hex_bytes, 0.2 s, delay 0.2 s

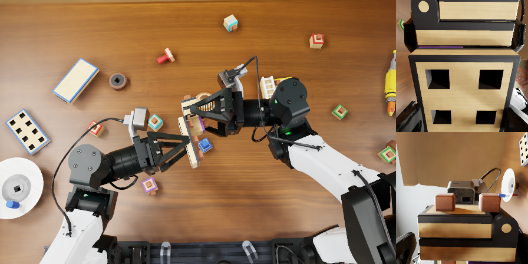R -4 646 245, -100 0 -5, 0 100 6, 85. L -30 651 184, 95 -3 30, -1 -100 -6, 63. Camera 903, 0 95 31, 100 0 0

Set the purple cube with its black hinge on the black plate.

8027FF7F98008008001B280080080080080080073E
